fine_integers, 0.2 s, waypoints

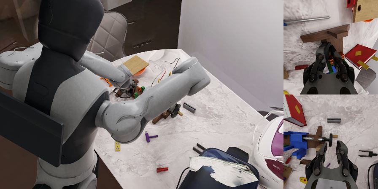R 460 -233 110, 62 -13 -77, -16 -99 3, 31. L 513 54 44, 50 10 -86, 83 -36 44, 0. Camera -613 -669 1398, 60 35 -72, 50 -87 0
45964,-23285,10992,28709,-2153,10270,3097,51288,5432,4425,23193,16425,7127,0

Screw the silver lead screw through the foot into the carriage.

44925,-24649,12488,29147,8,10670,3236,50771,5168,4036,23316,16409,6857,0
